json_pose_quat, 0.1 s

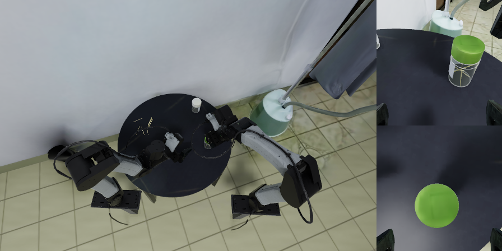R 270 -120 134, 33 24 -91, 58 -82 -1, 79. L 244 21 98, 62 -72 -32, -74 -67 7, 82. Camera -159 5 962, 50 0 -87, 4 -100 2
{"right": {"position": [0.270, -0.120, 0.134], "rotation": [0.067, -0.933, -0.296, -0.196], "gripper": 0.079}, "left": {"position": [0.244, 0.021, 0.098], "rotation": [0.263, 0.750, -0.312, 0.521], "gripper": 0.082}}

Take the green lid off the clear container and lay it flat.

{"right": {"position": [0.271, -0.120, 0.133], "rotation": [0.064, -0.933, -0.294, -0.196], "gripper": 0.078}, "left": {"position": [0.242, 0.005, 0.083], "rotation": [0.262, 0.734, -0.337, 0.528]}}
